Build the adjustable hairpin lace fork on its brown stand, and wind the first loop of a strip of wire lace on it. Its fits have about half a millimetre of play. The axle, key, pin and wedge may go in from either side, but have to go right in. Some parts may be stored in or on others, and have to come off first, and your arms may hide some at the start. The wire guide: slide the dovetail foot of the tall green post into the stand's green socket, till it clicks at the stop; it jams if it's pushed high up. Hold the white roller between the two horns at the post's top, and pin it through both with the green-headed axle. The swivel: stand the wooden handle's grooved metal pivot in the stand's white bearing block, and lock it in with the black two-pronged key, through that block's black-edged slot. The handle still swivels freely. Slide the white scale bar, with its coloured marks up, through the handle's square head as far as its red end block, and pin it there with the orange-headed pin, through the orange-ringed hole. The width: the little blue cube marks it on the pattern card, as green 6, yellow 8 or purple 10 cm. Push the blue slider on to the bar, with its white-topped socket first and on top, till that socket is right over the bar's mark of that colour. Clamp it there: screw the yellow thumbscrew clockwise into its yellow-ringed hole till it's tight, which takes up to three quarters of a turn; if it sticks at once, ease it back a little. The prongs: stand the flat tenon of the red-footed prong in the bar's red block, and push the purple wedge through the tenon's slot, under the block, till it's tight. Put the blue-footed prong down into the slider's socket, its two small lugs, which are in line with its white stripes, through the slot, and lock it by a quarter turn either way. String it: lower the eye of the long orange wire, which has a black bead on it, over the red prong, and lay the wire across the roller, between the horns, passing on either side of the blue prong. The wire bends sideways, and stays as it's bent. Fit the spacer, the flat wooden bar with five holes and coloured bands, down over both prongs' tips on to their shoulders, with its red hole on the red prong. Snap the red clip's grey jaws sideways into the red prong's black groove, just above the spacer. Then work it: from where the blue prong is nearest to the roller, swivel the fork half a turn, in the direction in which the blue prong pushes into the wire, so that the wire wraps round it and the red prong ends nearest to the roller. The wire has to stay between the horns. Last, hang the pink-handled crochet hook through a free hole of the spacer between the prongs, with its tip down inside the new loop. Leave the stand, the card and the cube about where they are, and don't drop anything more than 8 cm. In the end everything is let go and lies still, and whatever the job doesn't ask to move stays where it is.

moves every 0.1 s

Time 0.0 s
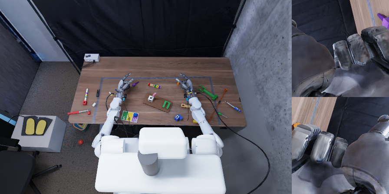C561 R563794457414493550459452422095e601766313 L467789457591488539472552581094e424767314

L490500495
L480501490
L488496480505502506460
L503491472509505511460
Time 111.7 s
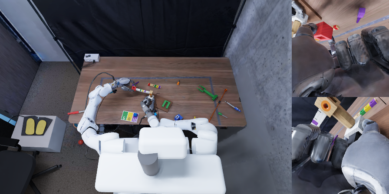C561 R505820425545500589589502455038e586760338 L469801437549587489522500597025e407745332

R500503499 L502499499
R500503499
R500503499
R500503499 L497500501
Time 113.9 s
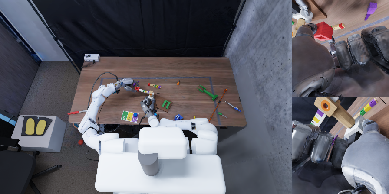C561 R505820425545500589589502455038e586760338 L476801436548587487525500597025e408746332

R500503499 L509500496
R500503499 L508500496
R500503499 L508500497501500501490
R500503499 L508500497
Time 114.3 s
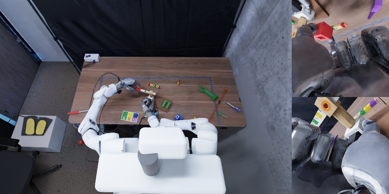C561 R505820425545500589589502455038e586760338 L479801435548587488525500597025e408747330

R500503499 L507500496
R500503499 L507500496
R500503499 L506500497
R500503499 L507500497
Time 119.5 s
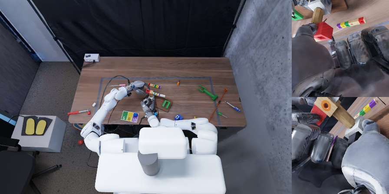C561 R506820425545500589589502455038e586760338 L499801429549587488523500597025e410752326

R498502492499496500490 L502499491500497499490
R497502491500496500490 L501500489
R497501491500496500490 L500500489500498500490
R497501491499496500490 L500500490500497500490
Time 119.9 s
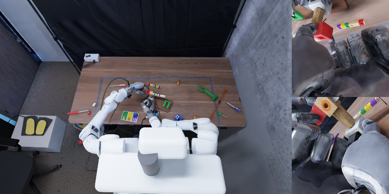C561 R505820423541500591591502459038e589759338 L498801426549587491519500598025e408753321

R498501492499496500490 L499500489500497499490
R498500494500497500490 L499500492
R498501496 L500500495
R499501498 L501500497
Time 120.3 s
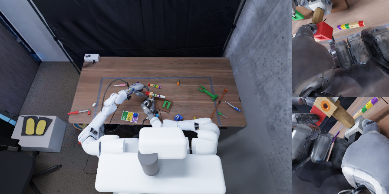C561 R505820421538500592592502462038e590759338 L498801425550586492517500599025e407753318

R499501498 L502500498
R499501498 L502500498
R499501498 L502500498
L502500498
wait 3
R499500499500500500519 L501500499500500500520
R499500499500500500519 L501500499500500500520
R499501499500500500516 L501500499500500500514
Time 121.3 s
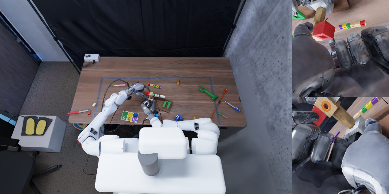C561 R505820421538500592592502462048e590759338 L498801424550586492517500599037e407753318

L498501502
L498501502
L498501502
L498501502
R497494490 L496489501
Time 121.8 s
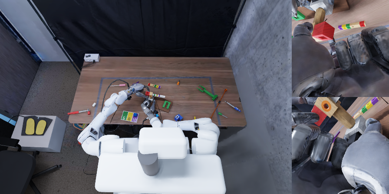C561 R505820421538500592592502462051e591758338 L498801424550586491517500599039e406753318

R495486481499499500500 L495476501
R503477479497500502484 L482473502500500495500
R513470484495500503484 L470479502499500492500
R515467488496500504500 L463489504498499493500
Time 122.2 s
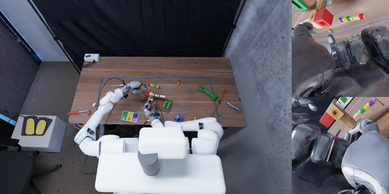C561 R507813412537507592593501462037e599755337 L492791424557581490517500598039e403750317

R517465492496501504500 L461495504498499493500
R521467493495501504500 L460498503498500492500
R523466495496500504500 L459501503498499493500
R524466497497500503500 L466511505499499493500
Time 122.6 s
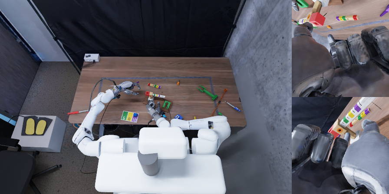C561 R516803407537516591592502462037e611747336 L478790424566574488518500598039e402749317

R526467499496500503500 L473519506499500492500
R526468501496501504500 L478524506498500491500
R528469505497501504500 L499524505498499491500
R529471507496500503500 L516524506498499491500
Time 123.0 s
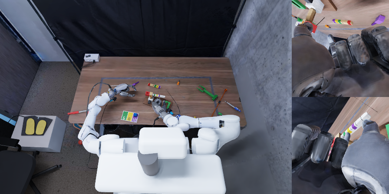C561 R525795406537525590592503462037e622737333 L471799426573567487517500599039e407752322

R531472508496501503500 L527525502498501490500
R531473512497501503500 L531522502498500490500
R532476515497500503500 L534517504499500490500
R533477517497501503500 L536514503499501490500
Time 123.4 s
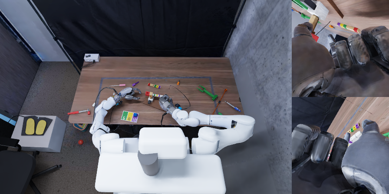C561 R539787409535535587592503461037e633722325 L482810424582556485518501598039e424756334

R532480521497501503500 L534508504499500493500
R532483524497501503500 L534500505500500495500
R534485526497501502500 L529498502501501496500
R532490528497501502500 L516502499
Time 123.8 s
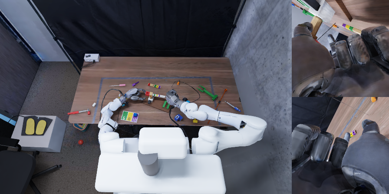C561 R551784415533544583592504461037e638712319 L493812425585551484518500598039e435756342

R530494531497501502500 L506501500
R530497532497502502500
R528500534497502502500 L500498501
R525504535496501502500 L500498501
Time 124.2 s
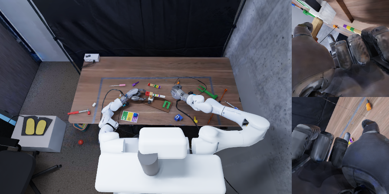C561 R561786426532552580591505460037e638709319 L494812424585551484518501598039e435756342

R522506534496501502500
R519508535496501502500
R516511535496501502500
R515512535496501502500e491513520
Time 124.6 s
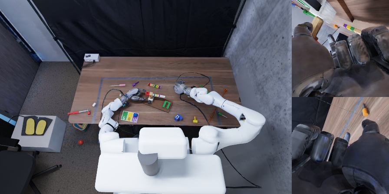C561 R567792438530559575591505460037e636711326 L494812425585550484518500598039e435756342

R512515535496501502500e488515521
R509518534495501503500
R508519532495501503500
R507519532495501502500
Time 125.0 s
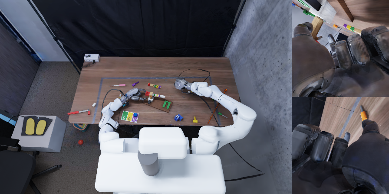C561 R569800448527565571591506459037e631716334 L494812425585550484518500598039e435756342

R504519530496501502500
R502517526496501502500
R504513519497501501500
R503510516498501501500
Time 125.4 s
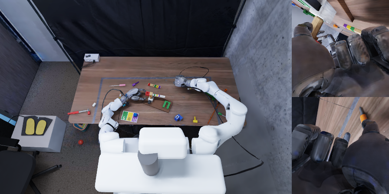C561 R569808457525571566591507458037e623720344 L494812425585550484518500598039e435756342

R502509513
R501508510499501500500
R501507508
R500505507
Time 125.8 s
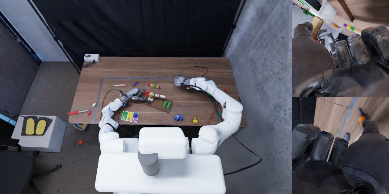C561 R570811460525572564590506458037e620722347 L494812425585550484518500598039e435756342

R500504507499500500500
R500505506
R500504507
R500503507500501500500
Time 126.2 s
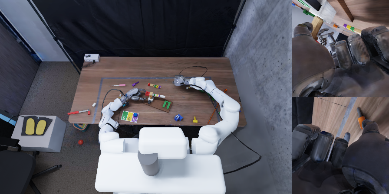C561 R569815462525573563590506458037e617723349 L494812425585550484518500598039e435756342

R500500505
R501498503
R501498502
R501498502
R500498502
R500498502
R500498502
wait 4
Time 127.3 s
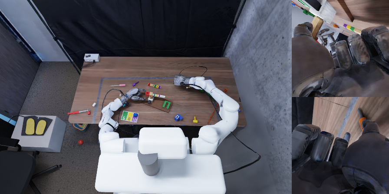C561 R569814463525573563590506457037e616723350 L494812425585550484518500598039e435756341

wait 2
R501511502500499500494 L509500499500499500495
R501519504500498500494 L517500498500499500495
R502520501 L518501496
R503519499 L514501489e482514469
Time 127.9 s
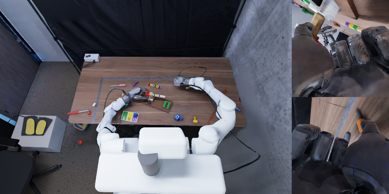C561 R569819464524573564591506459032e613726352 L500811425585550485517500599037e431759335

R502516501 L510505491499499500500e490509480
R501515500 L510502495e494506485
R502511499 L507502495
R502509499 L506502496
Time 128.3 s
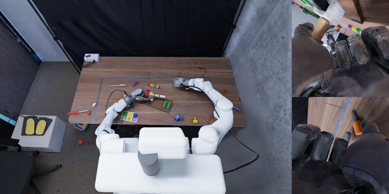C561 R570823465524573564591506458032e610728353 L503811424585550486516500599037e429761331

R500509500 L506501498
R500510500 L507501498
R500509499 L506501498
R501508498500499500493 L503501498
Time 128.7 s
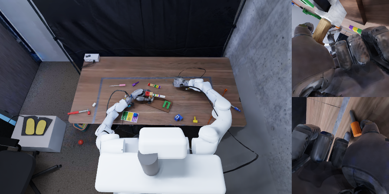C561 R570826466524573564591506459029e608729354 L505812423585550486516500599037e429762330

R500506498500499500493 L502500499
R501505498499500500475 L501500499500500500464
R500503498499500500478 L501501500500500500464
R500502498500500500490 L500501500500500500483
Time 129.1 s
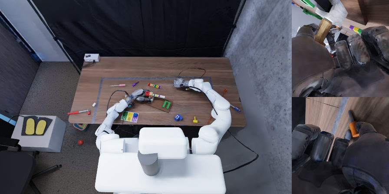C561 R570827466524573564591506459014e607729354 L505812423585550486516500599019e429762330

R500502498500500500490 L500501500500500500483
R500503498500500500490 L501501500500500501483
R501502498
R501502498 L500502499
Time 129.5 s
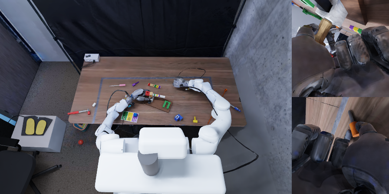C561 R570827466524573564591506459014e608729354 L505812423585551486516500599019e429762329

R501502499 L500502499
R500502499
R500502499
R500502499
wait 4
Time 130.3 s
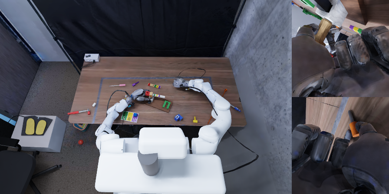C561 R570827466524573564591507459014e608729353 L505812423585551486516500599019e429762328

R499488498500499501490 L500501499499493500490
R498474497 L500501499499486500490
R493462496502498504490 L498502493500485499490
R486456496504496507490 L498501491500488499490
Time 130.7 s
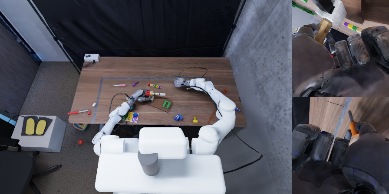C561 R569819463520574565592509461014e614726351 L505812425586551501499500600019e425766317

R485459492504496507490 L498502492499489499490
R490474497503498504490 L499502493499494499490
R487476495503497504490 L499502494
R483472489503496506490 L500501496
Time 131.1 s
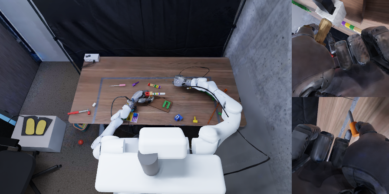C561 R565809459513573567592516465014e620722346 L505812424586550508491500600019e424767310

R481466486504496507490 L500501497
R486477492503498504490 L500501497
R485481489503498504490 L500501497
R481478484503497506490 L500501497
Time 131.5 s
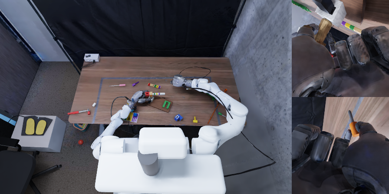C561 R559801453506571570592524469014e625720341 L505812424586550508491500600019e424767310

R478474480503496507490 L500501498
R484482489502497504490 L500501498
R483484488503497504490
R480482483503497505490
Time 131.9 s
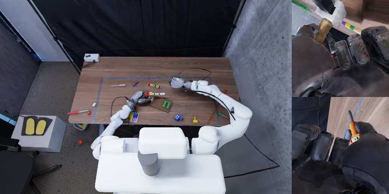C561 R552794447498569572591531473014e629719337 L505812423586550507491500600019e424767310

R475480477503496506490
R483486486502497504490
R483488486502498505490
R479486482503497506490
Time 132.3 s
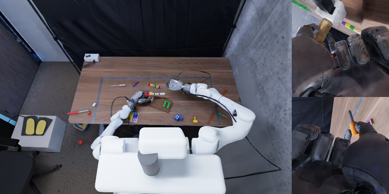C561 R545790440491567574590537478014e631718333 L505812423586550507491500600019e424767310

R474486475503496506490
R483491484502497504490
R483494484502497504490
R479493480503497505490
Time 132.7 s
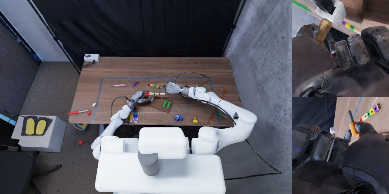C561 R537786432484563576588544482014e633719330 L505812423586550507491500600019e424767310

R472493473503496506490
R482496483502498504490
R483499483502498504490e500510493
R479500480503497505490
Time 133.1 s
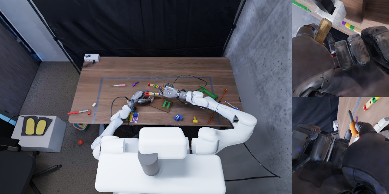C561 R530786425478560577586549486014e633721327 L505812423586550507491500600019e424767310

R472500473503496507490
R481499483502497505490
R482504483501497504490
R479506481503497505490
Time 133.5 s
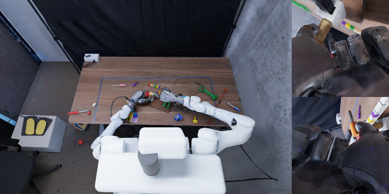C561 R521787417470555578583556492014e632726325 L505812423586550507491500600019e424767310

R473510474502496507490
R483507482501497504490
R485511486501498504490
R484512487503498505490
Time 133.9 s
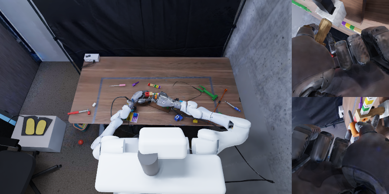C561 R515790411465551578580560496014e630731325 L505812423586550507491500600019e424767310

R482517483502497505490
R486515486501497504490
R492508493
R495507499501499502490
